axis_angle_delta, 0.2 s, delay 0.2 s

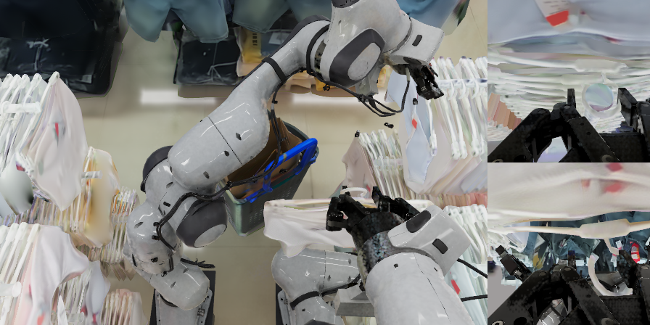R 23 -196 1382, 79 1 -61, -1 100 -1, 46. L 331 -411 1288, 4 -69 -72, 100 6 -1, 47. Camera -256 -22 1996, 48 3 -88, 3 -100 -1

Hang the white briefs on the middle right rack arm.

right position: 0.0 0.0 0.0; gripper: 0.6
left position: 0.1 -1.6 -0.3; rotation: -0.74 -0.32 0.59 0.2; gripper: 0.7
